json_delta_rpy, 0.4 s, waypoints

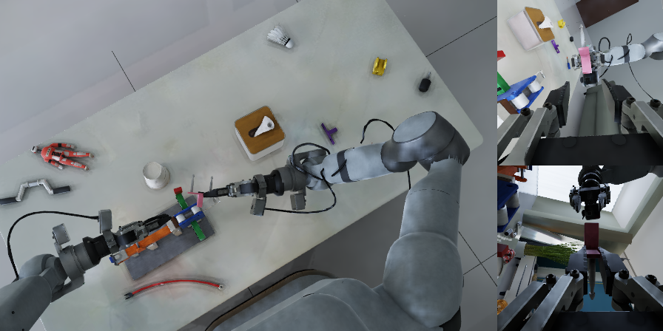R 379 -11 229, 28 94 20, -27 -12 95, 16. L 371 103 242, -3 -98 -20, -35 -18 92, 36. Camera 143 0 1365, 21 -12 -97, -48 -88 0

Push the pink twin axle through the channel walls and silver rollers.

{"right": {"position": {"x": 1.7, "y": 0.8, "z": 1.3}, "rotation": {"roll": 0.2, "pitch": -0.1, "yaw": 0.0}, "grip": 0.00}, "left": {"position": {"x": -2.5, "y": -23.6, "z": -6.1}, "rotation": {"roll": -2.7, "pitch": 3.2, "yaw": 0.4}, "grip": 0.34}}
